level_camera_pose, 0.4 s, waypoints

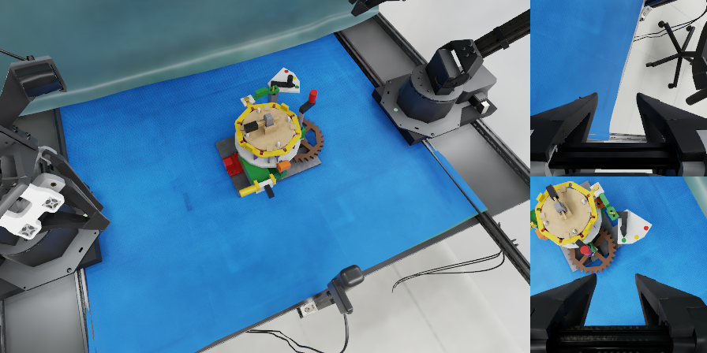R 172 325 525, -55 83 -4, 5 8 100, 38. L -198 348 128, 57 81 -13, 58 -50 -64, 37. Camera 646, 2 89 46, 100 -2 0
R543581381445583496505508600038 L451587282557581487558450436037

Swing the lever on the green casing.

R546587383443582499507507600040 L451587282557581487558450436038
